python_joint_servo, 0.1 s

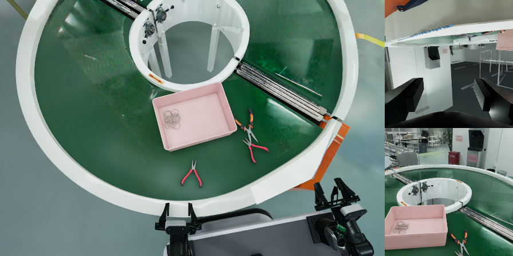R joints 3 0 1 -2 15 7, 191 -293 119, 99 4 -16, -3 100 6, 71. L joints -9 27 -6 0 15 5, 209 270 84, 87 -14 -47, 20 98 7, 71. Camera 246 211 996, 27 -5 -96, -18 -98 0
right.servo_j([0.046, 0.007, 0.021, -0.031, 0.269, 0.125])
right.gripper.move(0.071)
left.servo_j([-0.166, 0.474, -0.109, 0.001, 0.257, 0.085])
left.gripper.move(0.071)

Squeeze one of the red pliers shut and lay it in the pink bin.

left.servo_j([-0.171, 0.751, -0.303, -0.128, 0.292, 0.195])
